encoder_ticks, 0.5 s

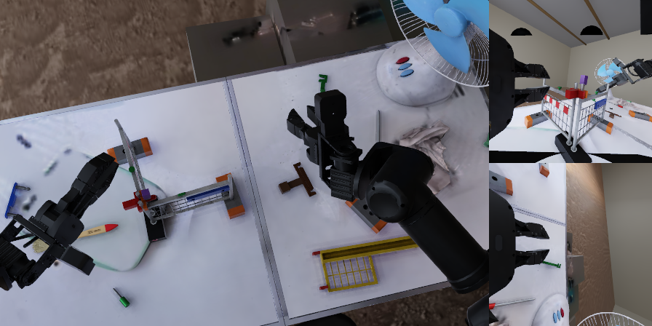R joints -6 -32 13 -111 -61 44 -39, 549 -250 111, 75 -1 -66, -7 -100 -7, 29. L joints -33 47 -41 -63 -44 -46 15, 554 163 169, 63 -77 -8, -14 -1 -99, 21. Camera 150 21 1112, 32 -11 -94, -33 -94 0
1978,1688,2196,785,1357,2548,1599,29,1677,2577,1579,1330,1548,1530,2215,21

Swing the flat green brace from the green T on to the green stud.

1935,1789,2183,908,1420,2518,1513,30,1649,2516,1545,1436,1378,1567,2416,22
